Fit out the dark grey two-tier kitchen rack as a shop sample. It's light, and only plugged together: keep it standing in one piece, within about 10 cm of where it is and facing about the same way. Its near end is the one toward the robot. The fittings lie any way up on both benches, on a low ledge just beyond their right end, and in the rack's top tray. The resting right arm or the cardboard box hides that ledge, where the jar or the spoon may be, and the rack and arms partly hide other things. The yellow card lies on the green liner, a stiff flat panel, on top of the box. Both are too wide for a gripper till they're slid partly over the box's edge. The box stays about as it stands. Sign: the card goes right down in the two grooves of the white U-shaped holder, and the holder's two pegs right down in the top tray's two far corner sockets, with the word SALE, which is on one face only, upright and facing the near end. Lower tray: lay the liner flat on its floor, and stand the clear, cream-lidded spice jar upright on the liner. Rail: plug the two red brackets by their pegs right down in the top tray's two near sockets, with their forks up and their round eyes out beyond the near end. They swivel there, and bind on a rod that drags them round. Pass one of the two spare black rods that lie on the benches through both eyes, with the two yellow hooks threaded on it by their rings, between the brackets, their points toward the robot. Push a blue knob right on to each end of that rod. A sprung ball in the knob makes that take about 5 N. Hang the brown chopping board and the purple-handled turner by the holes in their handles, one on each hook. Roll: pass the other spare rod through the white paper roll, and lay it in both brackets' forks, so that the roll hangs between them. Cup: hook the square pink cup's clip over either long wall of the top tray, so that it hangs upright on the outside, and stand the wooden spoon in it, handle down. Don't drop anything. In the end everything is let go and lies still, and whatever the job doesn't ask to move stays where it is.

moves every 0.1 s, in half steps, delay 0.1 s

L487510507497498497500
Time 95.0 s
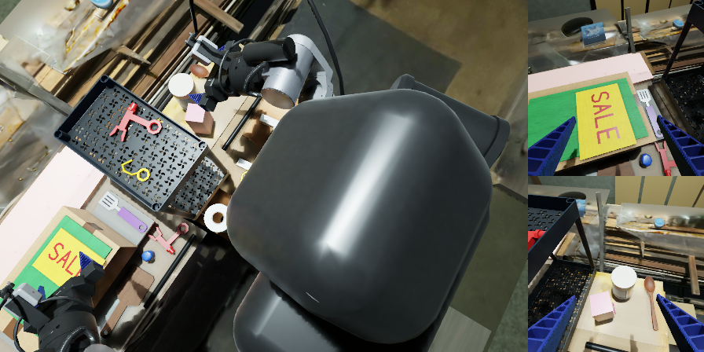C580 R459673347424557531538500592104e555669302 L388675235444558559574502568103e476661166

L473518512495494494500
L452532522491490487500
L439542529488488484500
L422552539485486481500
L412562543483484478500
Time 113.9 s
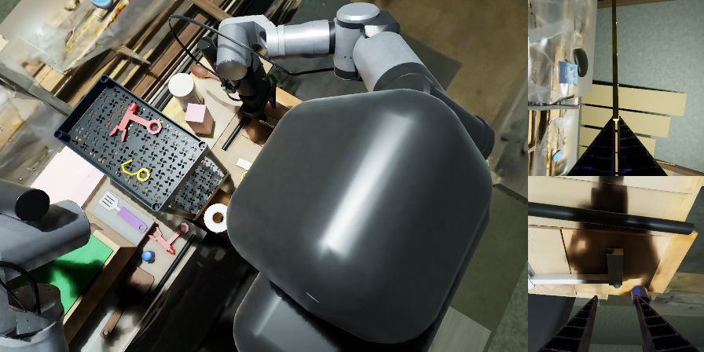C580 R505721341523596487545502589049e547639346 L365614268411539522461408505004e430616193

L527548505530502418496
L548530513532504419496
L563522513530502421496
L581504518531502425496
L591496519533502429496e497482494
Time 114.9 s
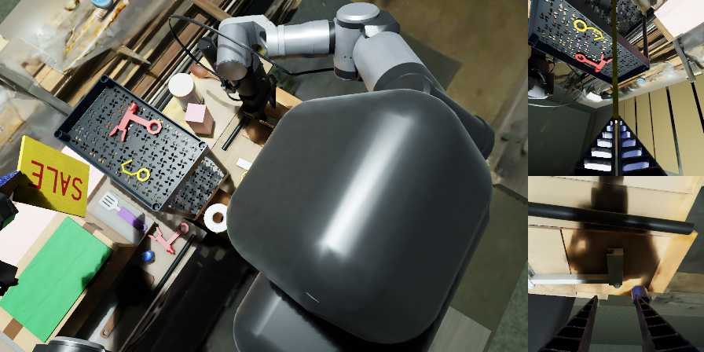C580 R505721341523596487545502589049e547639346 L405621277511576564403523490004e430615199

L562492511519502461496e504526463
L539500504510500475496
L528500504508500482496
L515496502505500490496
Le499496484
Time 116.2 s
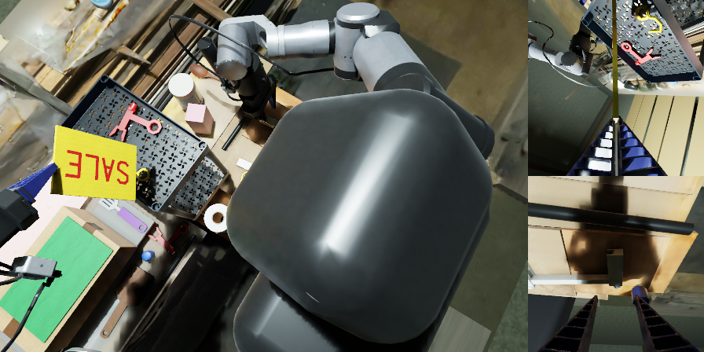C580 R505721341523596487545502589049e547639346 L418619280531561573413550496004e431620193

R503512497e495486510
R503514497e494482511
R506510503
R503510497
R503512497
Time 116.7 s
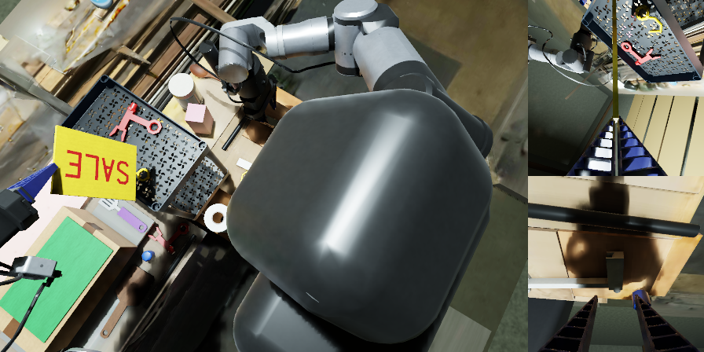C580 R506724340523596487545502590049e546637348 L418619280531561573413550496004e431620193

R503512497
R504512496e493492504
R502512496e493490504
R504510502
R503510500
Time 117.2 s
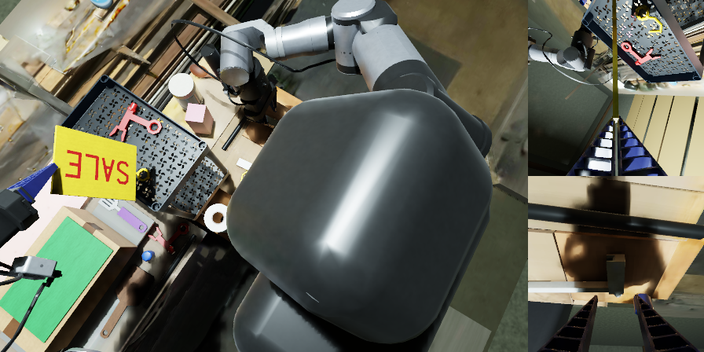C580 R506726340523596487545502589049e546637348 L418619280531561573413550496004e431620193

R503512497501500499500
R503512497
R503512494
R503514497
R503514494
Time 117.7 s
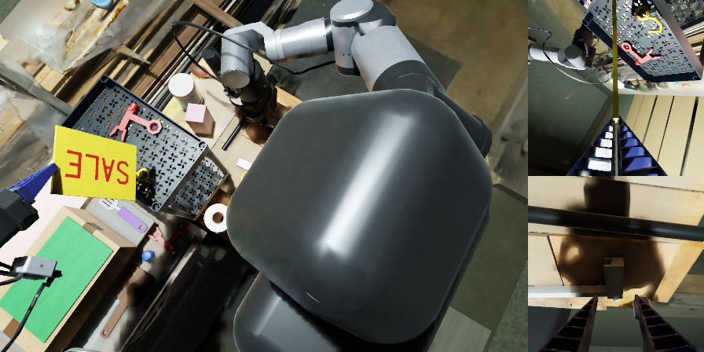C580 R506729340523596488545501589049e545637347 L418619280531561573413550496005e431620193

R504512496e496496501
R504512496e496496501
R504510502
R501510501
R500512497
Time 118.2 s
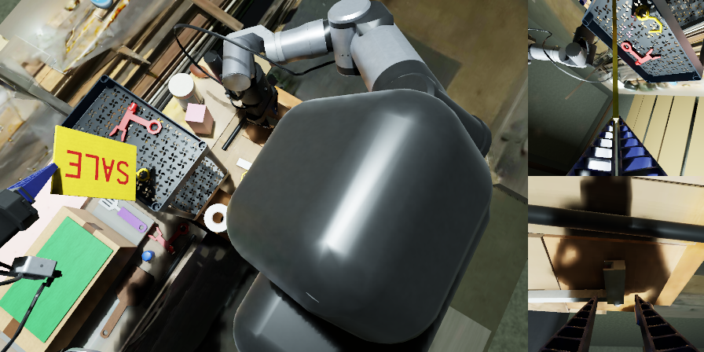C580 R507731340523596487545501589049e545637347 L418619280531561573413550496005e431620193

R502512496501500499500
R503512494
R503512494
R503514497
R503514497
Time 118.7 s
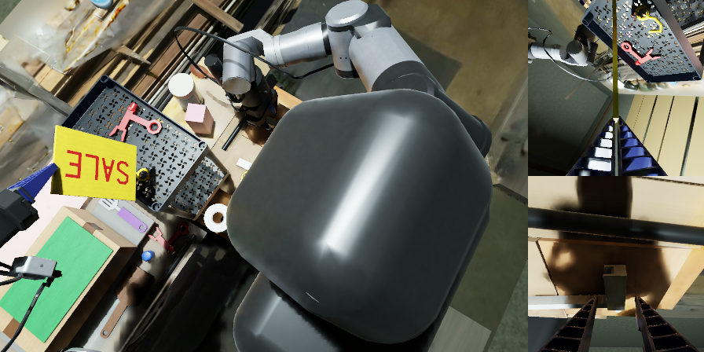C580 R507734339524596488545500589049e544638347 L418619280531561573413550496005e431620193

R503514497
R502512496
R503512497
R502512496
R503512497
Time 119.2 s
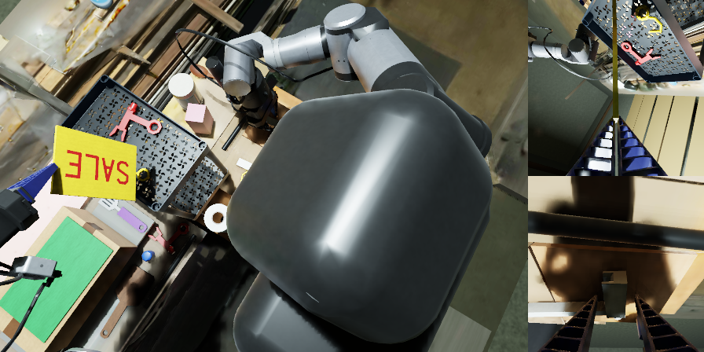C580 R507736339524596488545500589049e544639346 L418619280531561573413550496005e431620193

R500500500
hold
R500500500
hold
R500488500
R501476499
R500482500500500500460
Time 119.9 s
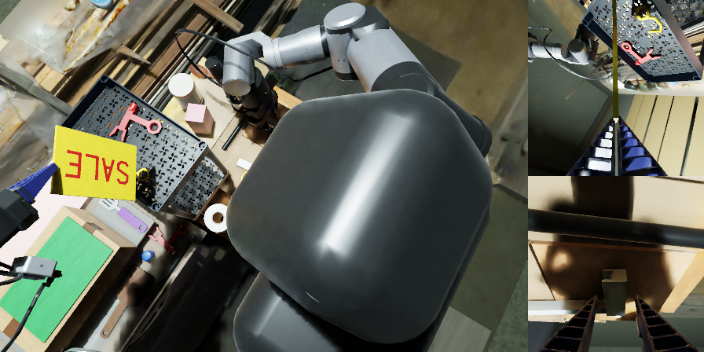C580 R507735339524596488545500589049e544639346 L418619280531561573413550496005e431620193

R497492500500500500460
R499498499500500500466
R499498499499500501478
R500500500499500501478
R500500500500500500477
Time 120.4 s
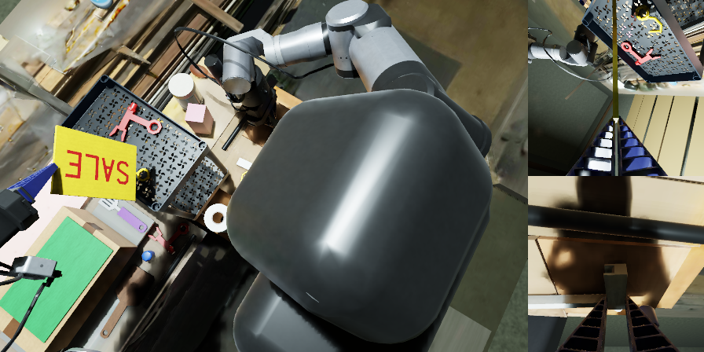C580 R507733339524596488545500589024e544638347 L418619280531561573413550496005e431620193

hold
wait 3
R497478500 L498500515
R497456500 L494498532
R485434511504498504490 L496498531
R477424513508494506490 L499498520e495478491
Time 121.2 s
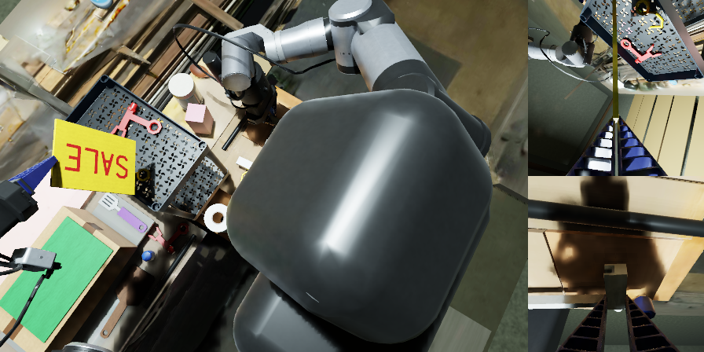C580 R507727340524596489544499590024e545636348 L417619283531561573413549496005e431619195

R455416525516482512490 L500498511e495478480
R439414534525474515490 L496502501
R429408541532472520490
R426406541532470520490
R428406537532468520490e473436514 Le498488486
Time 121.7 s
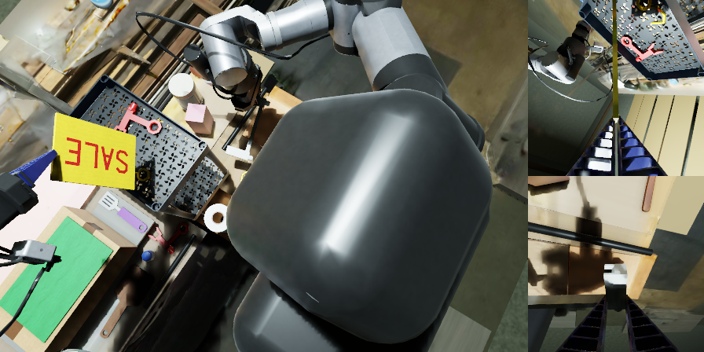C580 R494705348512598512528485595024e542625353 L417619285531561573413550496005e430616193

R425404534532466520490e471432513 Le498486483
R426402532533466518490
R428402525533466518490
R427400521532466517490
R426400517532466517490e479440501
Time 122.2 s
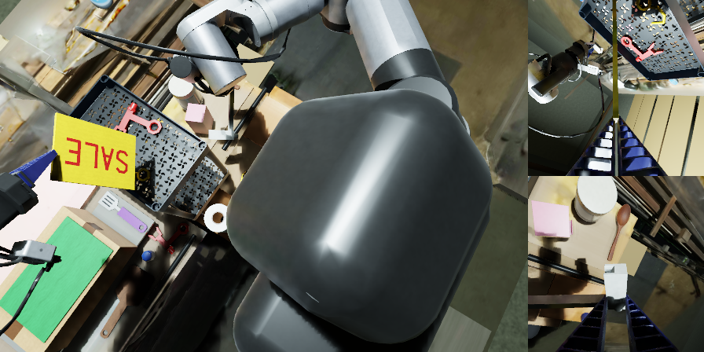C580 R475680356488591541504460591024e536612355 L417619285531561573413550496005e430615191

R426400511530466518490e482438501
R427398510532464517490 Le499490487
R426398503531464515490 Le499488487
R427398497531464515490
R427398491529464517490
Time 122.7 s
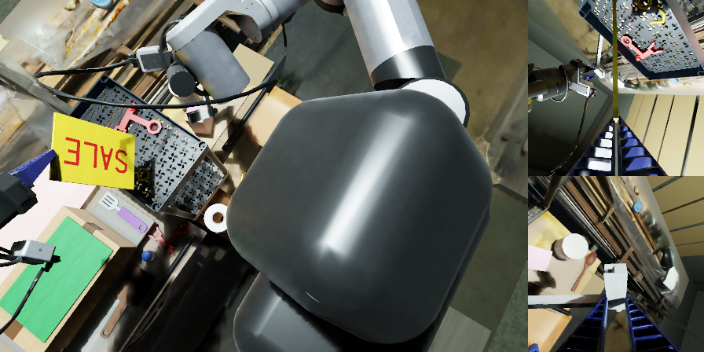C580 R455654358459573555485435574024e531600354 L417619285531561573413550496005e430613190

R428400487528462515490e499452496
R427404477528460512490e497454494
R428406469529460508490
R429420446527458505490
R431428431525456504490
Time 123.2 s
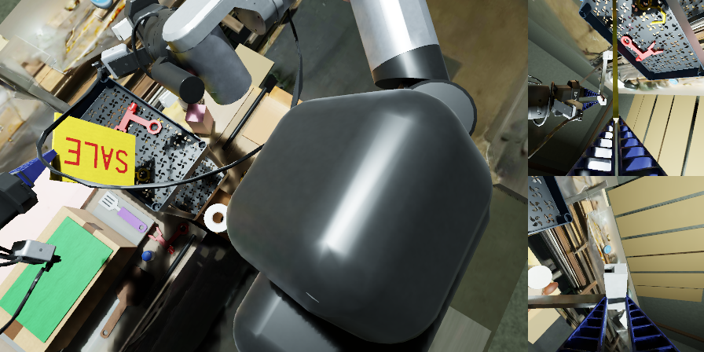C580 R436629351433553552470417546024e529590352 L417619285531561573413550496005e430613190

R436446412523454498490
R438456403523456495490 Le500492492
R445468404520460492490 Le499492490
R451474412517462492490e465500480
R461478428514470495490e471504483
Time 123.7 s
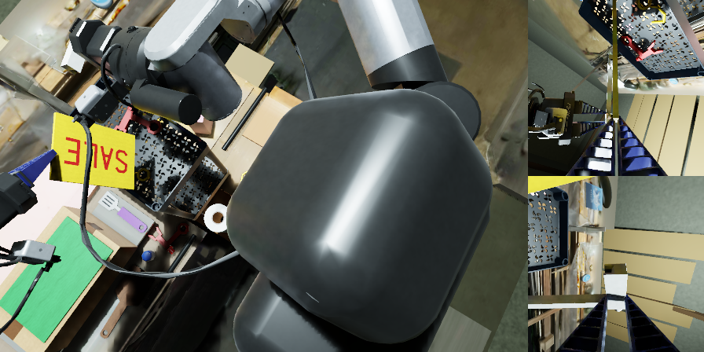C580 R420617328418547532455412513024e522586348 L417619285531561573413550496005e430612189

R467482438510476496490
R478486458507484496490
R484488471504488499490
R491494487501494499490
R496498496
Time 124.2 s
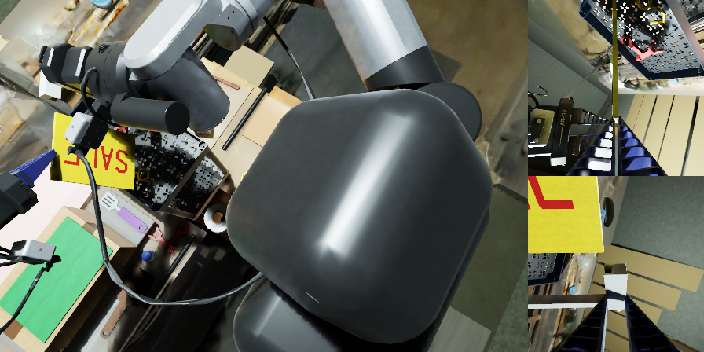C580 R414614316415548521451413498024e518585345 L417619285531561573413550496005e430612189

hold
hold
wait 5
L497494506503502497496
L494486514506502497496
L497492511
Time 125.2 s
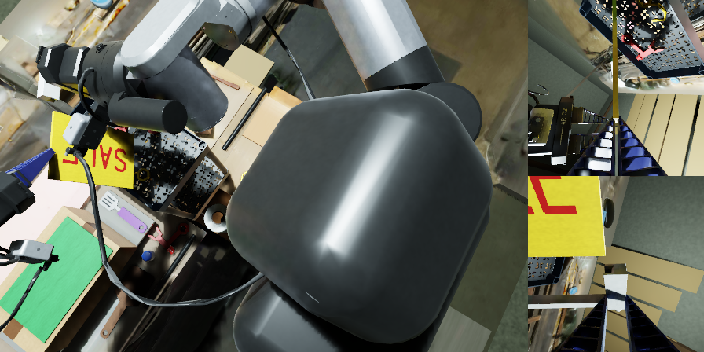C580 R414614316415548521450413498024e517585345 L416618286532560573414550497005e430612190

L500498503
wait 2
L503502506
L501502510
L501502513
L500500511
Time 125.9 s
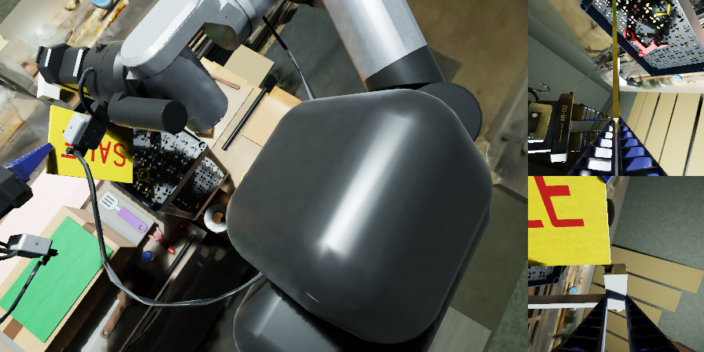C580 R414614316415548521450413498024e517585345 L416617288533559574414551498005e430611191

L500500511
L500500511
L500500511
L501500513
L501502513
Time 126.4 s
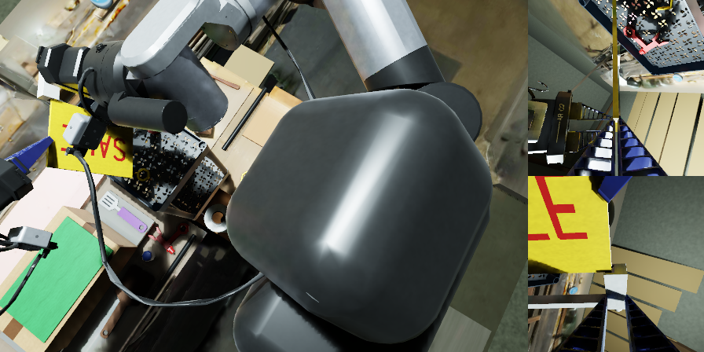C580 R414614316415548521450413498024e517585345 L416617290533559574414551498005e429611194

L501500513
L501500513
L501500513
L501500513
L501500513
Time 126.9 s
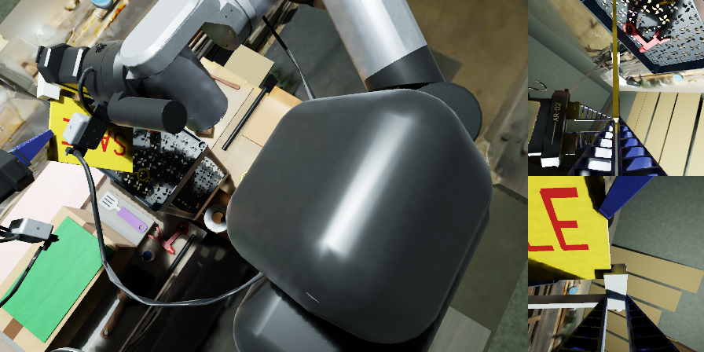C580 R414614316415548521450413498024e517585345 L416617293533559574414551497005e429611196

L501500513
L501500513
L501500513
L501500513
L501500513
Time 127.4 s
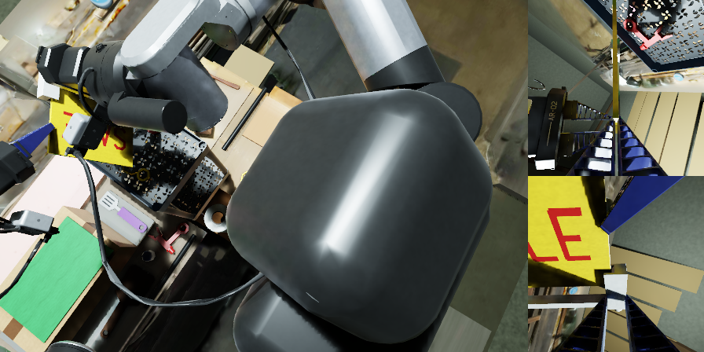C580 R414614316415548521450413498024e517585345 L416617296533559574414551497005e429610199

L501500513
L501500513
L501500513
L501500513
L501500513
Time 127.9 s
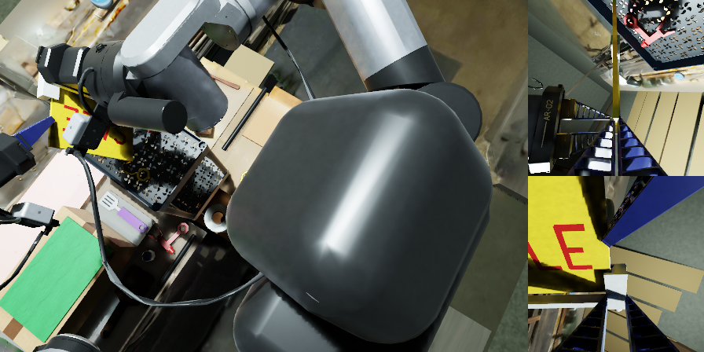C580 R414614316415548521450413498024e517585345 L415618299533559574414551497005e429609201

L501498513
L501498513
L501498513
R500500494 L500500500
R500500492 L500500500
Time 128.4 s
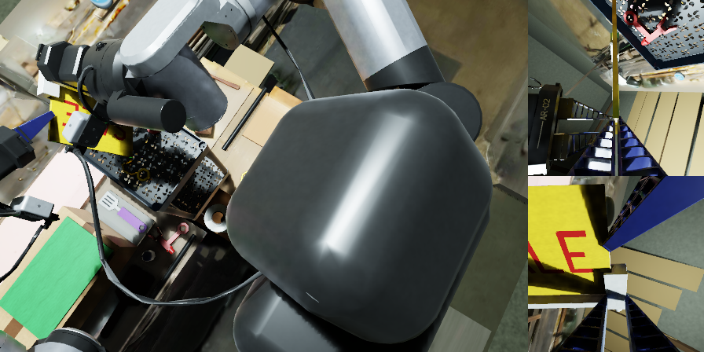C580 R414614317415548522450413498024e517585345 L415617301533559574414551497005e429609203

R500500494
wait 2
L501500501500500500516
L501500501500500500516
L500500500500500500512
R500498506
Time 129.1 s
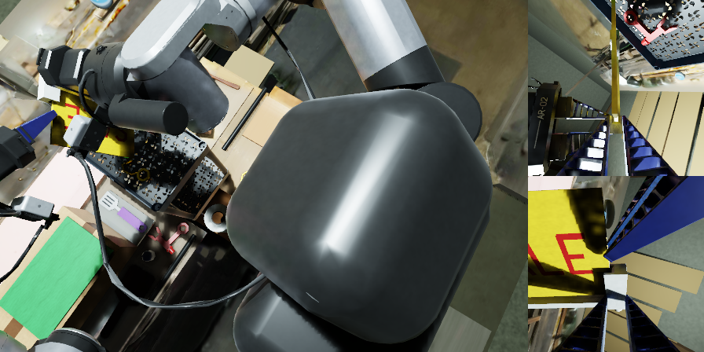C580 R414614315415548521450413498024e517585345 L415618301533559574414551498018e429609203

R500498506
R500500506
R500500506
R500500506 L494486484
R500500506 L487474468
R500500506 L478472461501502507500
R500500506 L475480461504506513500
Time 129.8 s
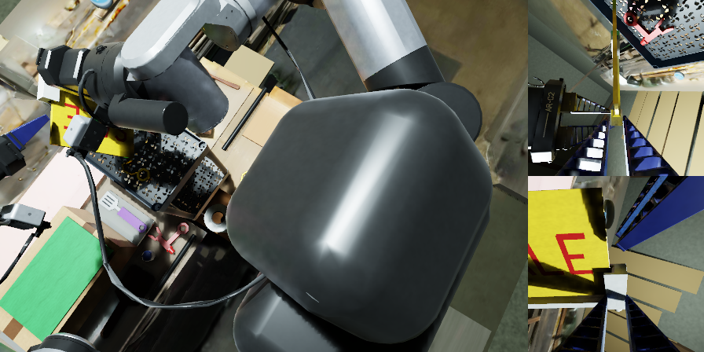C580 R414614315415548521450413498024e517585345 L413614297532559574413550498019e429607201

L478506474507516526500
L481530488513522537500
L480554496515530549500
L479562498517536557500
L479566498519536562500
